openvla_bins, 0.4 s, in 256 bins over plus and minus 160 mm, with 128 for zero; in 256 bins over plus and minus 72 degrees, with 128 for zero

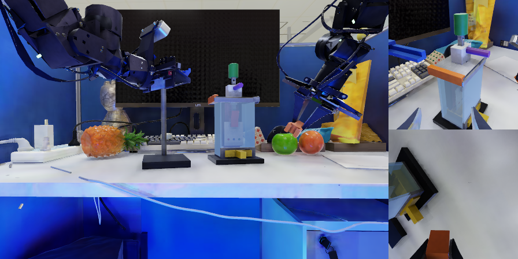R 237 -9 510, -39 83 40, 68 55 -49, 16. L -33 -110 513, 73 4 68, 68 1 -74, 41. Camera 99, -1 -100 -2

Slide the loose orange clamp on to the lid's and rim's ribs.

121 110 135 146 145 144 0 128 128 128 128 128 128 121
